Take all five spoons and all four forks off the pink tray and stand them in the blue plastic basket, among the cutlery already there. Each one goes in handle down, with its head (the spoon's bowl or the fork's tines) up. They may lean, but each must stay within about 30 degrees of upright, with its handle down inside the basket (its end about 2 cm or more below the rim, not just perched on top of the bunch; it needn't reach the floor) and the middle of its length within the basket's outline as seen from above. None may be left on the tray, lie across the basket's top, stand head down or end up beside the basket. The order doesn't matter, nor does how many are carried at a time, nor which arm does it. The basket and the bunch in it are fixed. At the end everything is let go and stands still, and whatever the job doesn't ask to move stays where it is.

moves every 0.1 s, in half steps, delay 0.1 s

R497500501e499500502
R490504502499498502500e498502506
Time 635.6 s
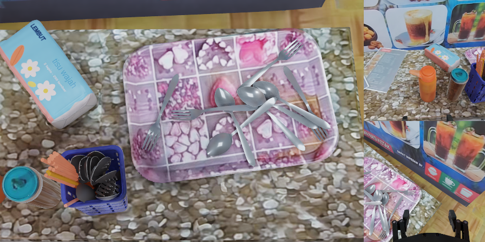C575 R600676337445558560574499567070e640679230 L406673235499558582600503500070e459639123

R478508506499494502500e495506511
R466512507500490504500e493508517
R455512509500486504500e492510523
R443516510499484506500e489512530
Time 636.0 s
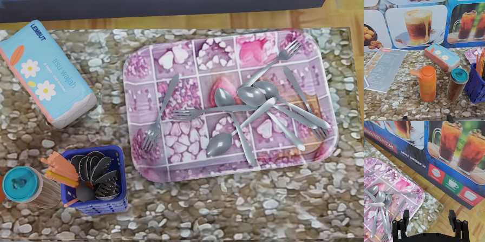C575 R595678338441557558570501571070e639680232 L406673235499558582600503500070e459639123

R432516512499480506500e486512537
R423516512499478506500e484512543
R415516511500476504500e482512547
R405516507501474503500e480510550
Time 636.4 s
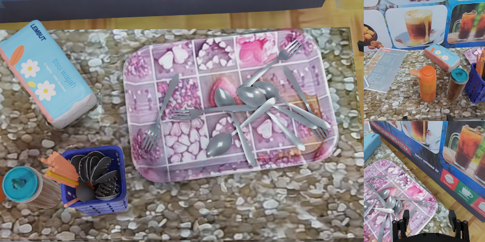C575 R581682340432555548560504580070e636682240 L406673235499558582600503500070e459639123

R398516504501470503500e479508554
R395516500502468501500e477506558
R392516497503466499500e476502561
R391516490503466497500e476498561
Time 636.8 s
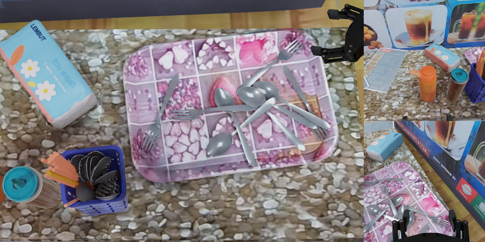C575 R560686341423554533541504591070e632684250 L406673235499558582600503500070e459639123

R393518486504464495500e475494563
R395520481506462492500e474490565
R401522477507464490500e474484565
R409524474508462486500e474478565
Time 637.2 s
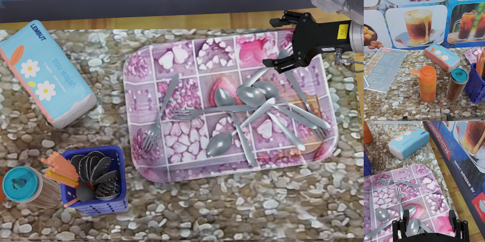C575 R538691337419557514516500599070e627682263 L406673235499558582600503500070e459639123

R422530475510462482500e474474565
R432532475511464481500e475468563
R447538477511466479500e477464558
R460542481513468475500e478460556
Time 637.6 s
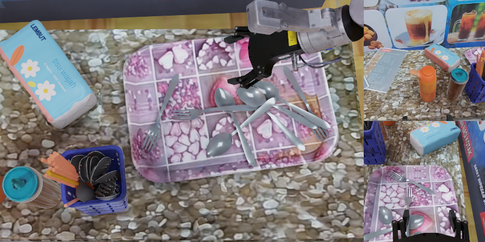C575 R523698331426567497489493599070e622677276 L406673235499558582600503500070e459639123

R475544487512468472500e479456554
R490544493513470471500e480454550
R506544502515474471500e483452545
R518542508514476469500e487450540
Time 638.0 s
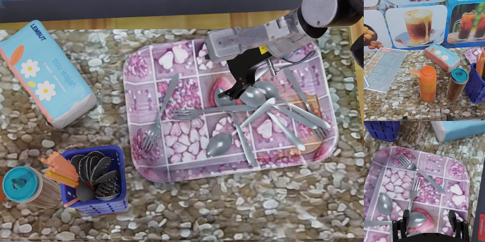C575 R519708328442580488466489593070e617668286 L406673235499558582600503500070e459639123

R532542516514478469500e487448536
R542536525514480469500e488448532
R552532531514484469500e491450526
R557526535513486471500e491452525
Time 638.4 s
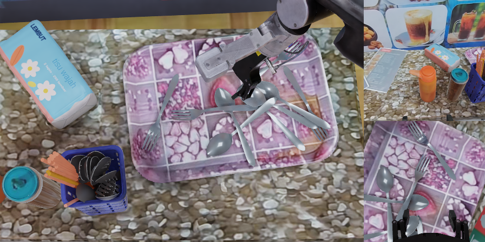C575 R525718331463592489449490586070e615659293 L406673235499558582600503500070e459639123

R562520538513488471500e494454519
R563514540512490472500e495456517
R562508538510492476500e496458514
R562506538508494477500e497462512
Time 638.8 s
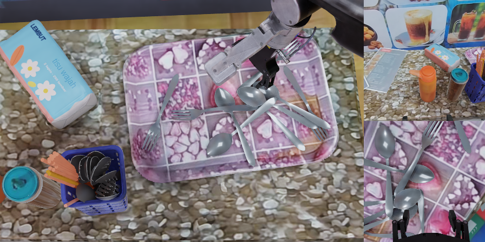C575 R537722338483598494440494580070e614650297 L406673235499558582600503500070e459639123

R557502534507496479500e496468509
R548498530508496482500e498474506
R538496523506496487500e498480504
R530498517504498491500e501484503
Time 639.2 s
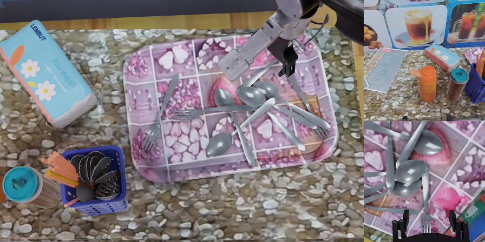C575 R548723344496600499437498578070e613644298 L406673235499558582600503500070e459639123

R519498511501500494500e499490502
R509498504e499496502
hold
hold
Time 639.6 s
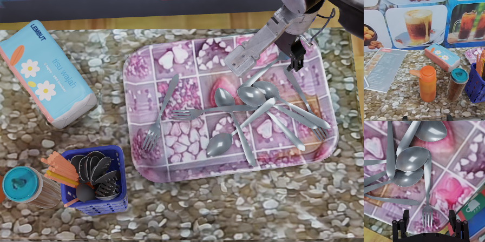C575 R551722346500600500437500578070e613642298 L406673235499558582600503500070e459639123

hold
hold
R498506499500500500460
R498510499500500500460
R501518498500500500460
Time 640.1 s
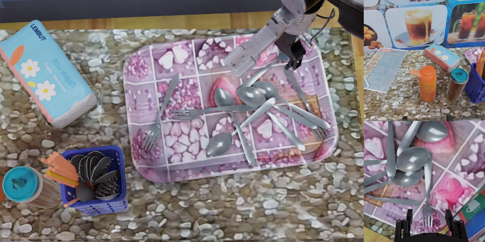C575 R551723346500600500437500578049e613642299 L406673235499558582600503500070e459639123

R501526498500498500478e496482505
R501532498500498500490e492478508
R502526505
R501530503
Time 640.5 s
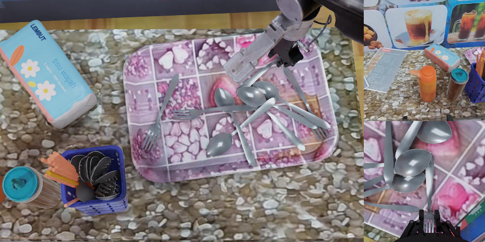C575 R551728345500600500436500577019e612640299 L406673235499558582600503500070e459639123

R501532498
R502528496e491492505
R501518498e489484506
R502504505
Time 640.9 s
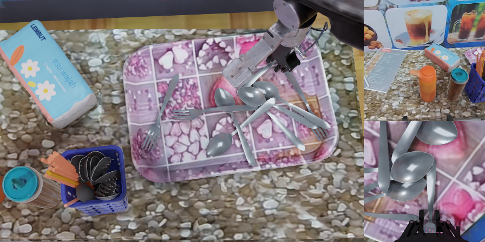C575 R551734345500600499436500577019e611641300 L406673235499558582600503500070e459639123

R500500504
hold
hold
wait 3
R500500500500500500482
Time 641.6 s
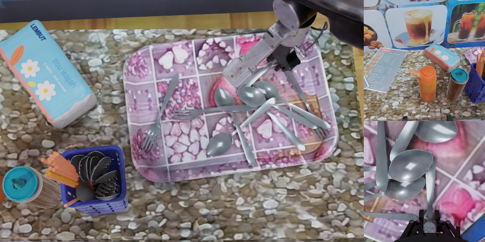C575 R552734345500600500436500577019e610639300 L406673235499558582600503500070e459639123

R500500500500500500482
R500500500500500500491
R500500500500500500495
R500500500500500500495
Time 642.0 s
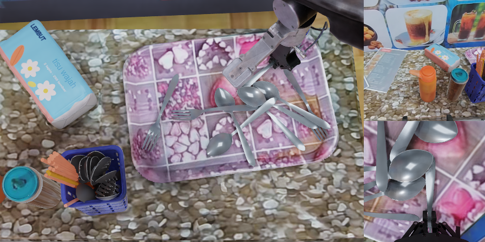C575 R552734345500600500436500577006e610639300 L406673235499558582600503500070e459639123

R500500500500500500495
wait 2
R497498503
R495498507
R492488508
R492480509
R487460514504498500495e491464507
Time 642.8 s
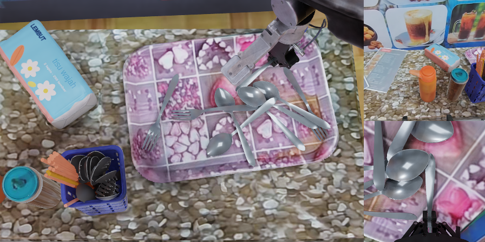C575 R551733347500600500436500577006e609638301 L406673235499558582600503500070e459639123

R486442518506496501495e494452504
R472430540521488502495
R459432554533480505495
R433436569545470506495
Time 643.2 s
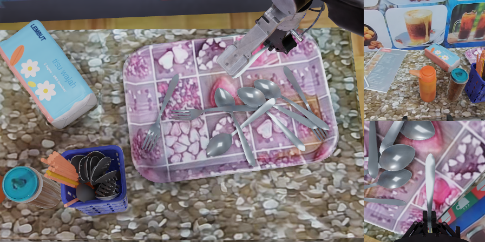C575 R546722352498599510432492573006e608632301 L406673235499558582600503500070e459639123

R415440581555462509495e485472504
R397438567555456513495
R391432555554456512495
R387426534549456513495
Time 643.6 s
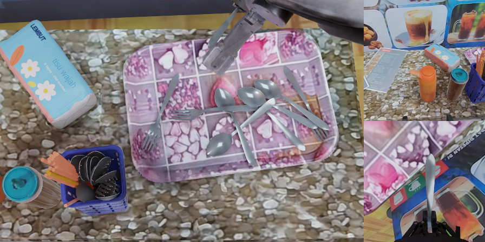C575 R528709368483588545417462542006e606627302 L406673235499558582600503500070e459639123

R382422516546454514495
R383420499542454514495
R385420485539456515495
R387418469537456514495
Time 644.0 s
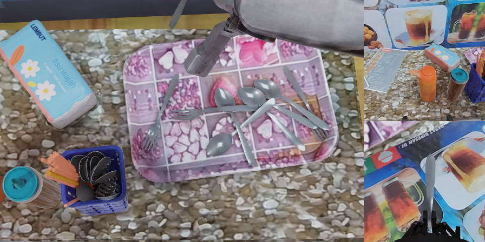C575 R504692372457566562416447498006e602624303 L406673235499558582600503500070e459639123

R391420455536456513495
R395420441536454513495
R399424430534454512495
R409428417530454511495
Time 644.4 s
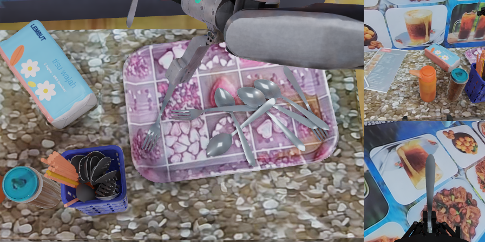C575 R481675362431543558429445456006e600622303 L406673235499558582600503500070e459639123

R414430406530454511495
R425434398529454513495
R430438391528454512495
R439444384528454510495
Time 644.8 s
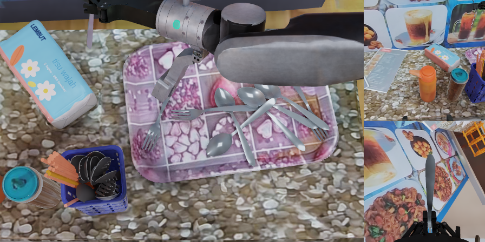C575 R464661342411525538454453424006e597619303 L406673235499558582600503500070e459639123

R445448376529452508495
R459456369527452507495
R467460366527452507495e489494500
R478476364528452506495e488498502
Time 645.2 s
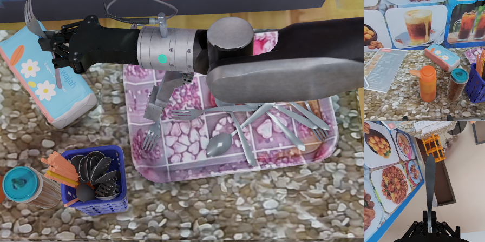C575 R453651316401515508487469406006e594616303 L406673235499558582600503500070e459639123

R485486363526454505495
R496520369524456504495
R503544377524456504495
R509568399519464502495
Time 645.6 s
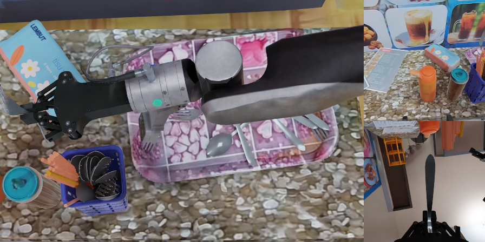C575 R451650289403512478521490403006e590616303 L406673235499558582600503500070e459639123

R511574413515470500494
R511568430508478497494
R508546451505484498494
R506524472503492499494
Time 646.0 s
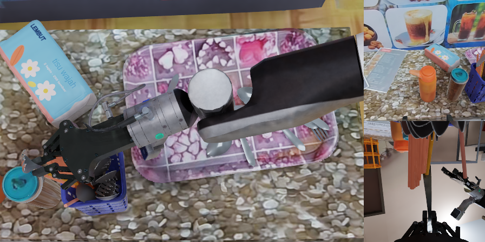C575 R453662274409514462538500408007e586619304 L406673235499558582600503500070e459639123

R501506494
hold
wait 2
R500502500499506493508
R500504500500514485500
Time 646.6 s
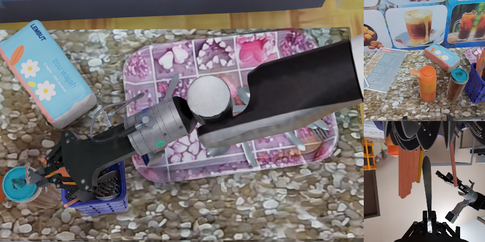C575 R453664272409516461540500408007e585619304 L406673235499558582600503500070e459639123

R501502498501524477500
R501500498502532470500
R501500494501528472500
R498504490501522477500
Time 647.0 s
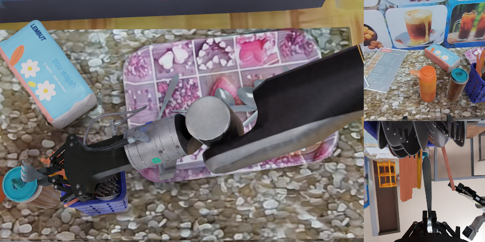C575 R453667273408534479520493402007e585612302 L406673235499558582600503500070e459639123

R497516492501512487500
R498522490
R501530498
R503534499
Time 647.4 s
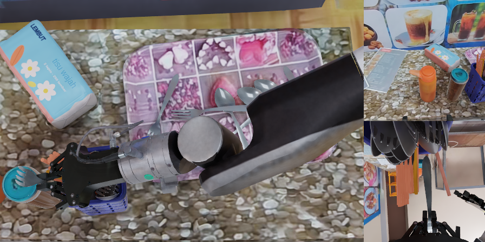C575 R453670272410541486512493401007e582610302 L406673235499558582600503500070e459639123

R500532500
R500532500
R500532500
R500532500
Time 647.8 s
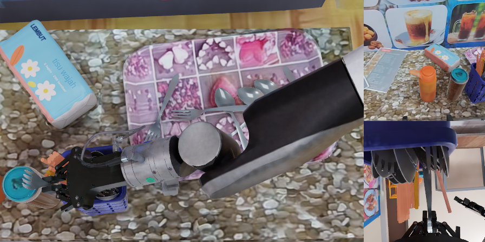C575 R453677272410541486512493401007e580613302 L406673235499558582600503500070e459639123

R500538500
R500542500
R501538498
R501528498
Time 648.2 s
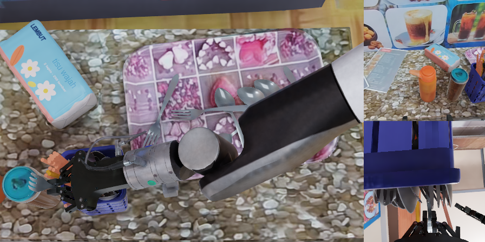C575 R453684272410541486512493401007e578617303 L406673235499558582600503500070e459639123

R500514500
R499506502
hold
hold
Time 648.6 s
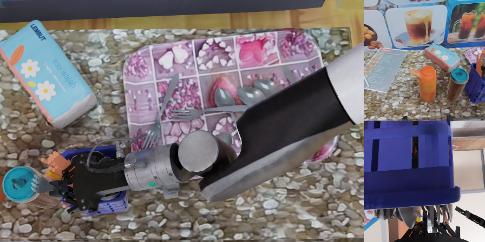C575 R453686272410541486512492401007e577618303 L406673235499558582600503500070e459639123

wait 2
R500500500500500500514
R500500500500500500510
R500500500500500500507
R500500504
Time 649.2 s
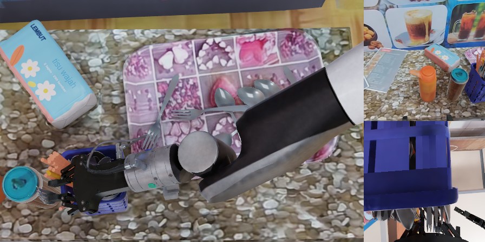C575 R453687271410541486512492401016e577618303 L406673235499558582600503500070e459639123

R505498504
R509498504
R521496507
R532492507
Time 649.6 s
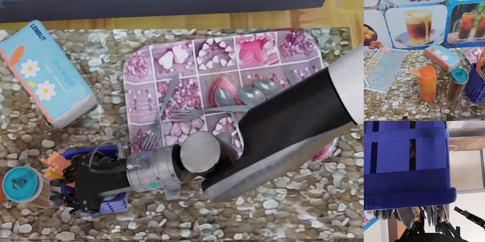C575 R454687271410541486512492401016e579618303 L406673235499558582600503500070e459639123

R549488517503500493500
R563488525504500486500
R574496545505500474500
R582510557507500464500
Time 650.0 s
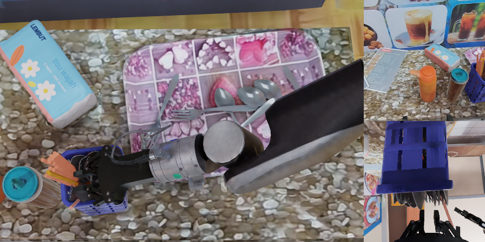C575 R465686276414549487511493401017e587612302 L406673235499558582600503500070e459639123

R581526570510500456500
R584546573510498452500
R580556576512498453500
R580564572510500452500e488492497
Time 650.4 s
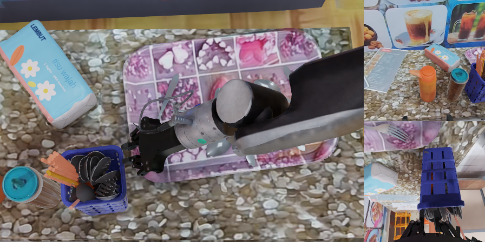C575 R483694290435575490510495401017e593603299 L406673235499558582600503500070e459639123

R579566569510498452500e479504504
R576568566507498453500
R579570565506498450500
R581572565507498449500e451524512
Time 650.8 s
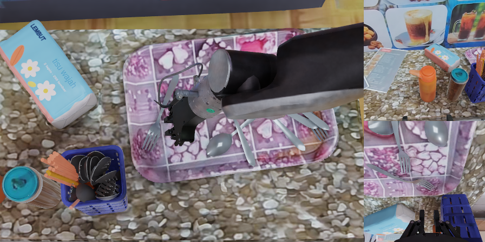C575 R500708305465594495510498400017e588602299 L406673235499558582600503500070e459639123

R570564559508498456500e460538513
R560558543503500464500
R540540528502500475500
R526526520501500483500
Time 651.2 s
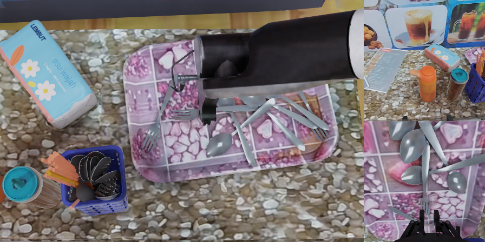C575 R514720317494600500510501401017e579607300 L406673235499558582600503500070e459639123

R512512503500498491500e499522506
R504506500e509518508
R498502490
R498500495
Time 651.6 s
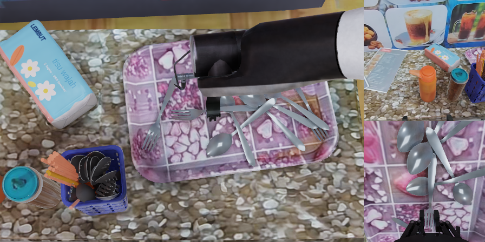C575 R517723319500600501511501401017e577610301 L406673235499558582600503500070e459639123

R500498496
R500498496
R500498496
R498500495
R498500495
R497498497
R499498497
R500498496
R498500495
R498500495
R497498497
R497498497
R499498497
R498500495
R498500495
R498498495
R498498495
R498498495
R500498496
R500500496
R499500497
hold
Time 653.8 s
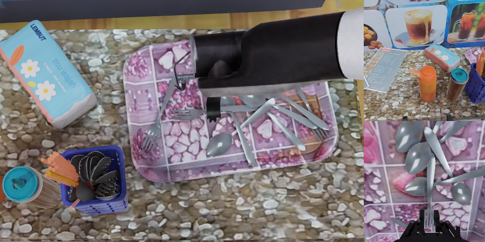C575 R517723319500600501511501401017e577610301 L406673235499558582600503500070e459639123

R496506498
R493514497499502502500
R491528496499504502500
R490538493497504501500
R492538492e496540509
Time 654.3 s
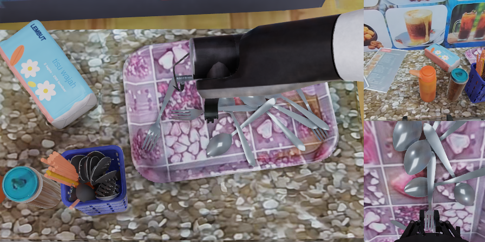C575 R516726319499600500509501400017e577613302 L406673235499558582600503500070e459639123

R496534494e500538509
R500524496
R501516498
R500506500
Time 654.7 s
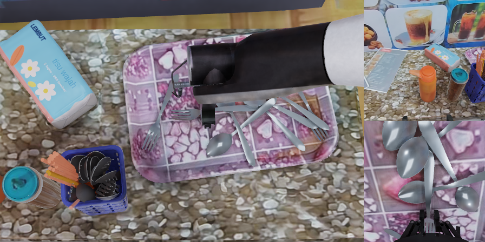C575 R515732318500600499508499400017e576618303 L406673235499558582600503500070e459639123

hold
hold
hold
R498500499500500500483
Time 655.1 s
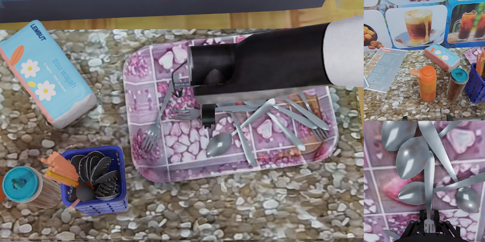C575 R515733318499600499508499400017e576619303 L406673235499558582600503500070e459639123

R498500499500500500483
R500502500500500500491
R500502500500500500491
R500500500500500500491
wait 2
R496498498
R495496496
R493484495
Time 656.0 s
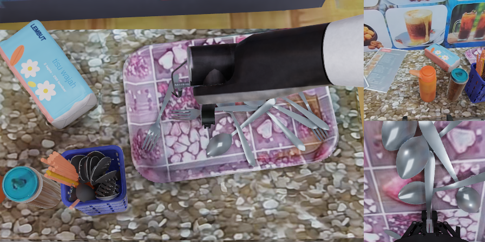C575 R515732318499600500508500400010e576619303 L406673235499558582600503500070e459639123

R492474494
R484448491498500504491
R481430488497498507491
R467412481494494519491
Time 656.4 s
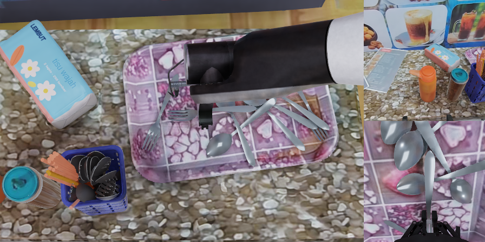C575 R513726316498600498508499400010e577615303 L406673235499558582600503500070e459639123

R454404471489492530491
R436400457484490541491
R425398446480488550491
R421400440479488554491
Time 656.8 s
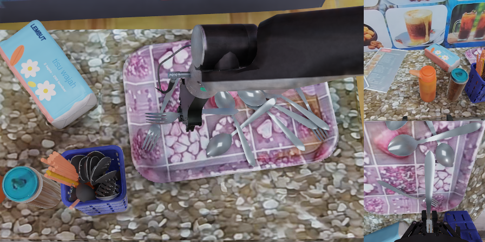C575 R501707308474596488517492402010e587609301 L406673235499558582600503500070e459639123

R423402442481488553491
R421402440483488554491
R420404437482488556491
R423406436482490556491
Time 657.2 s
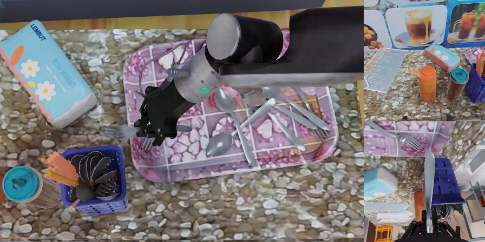C575 R484686295441576472530489405010e596611301 L406673235499558582600503500070e459639123

R422408438482492556491
R419416435483492558491
R418426432485492561491
R425450432485494555491
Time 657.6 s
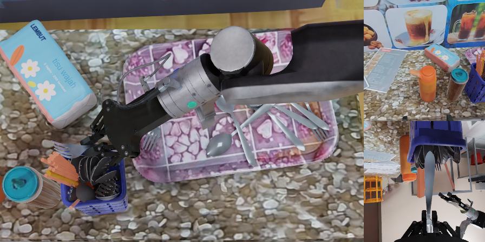C575 R467666283417540462540495408010e598619303 L406673235499558582600503500070e459639123

R430470435485494550491e447562512
R449492452489496535491
R467512466494496519491
R483510484496498509492
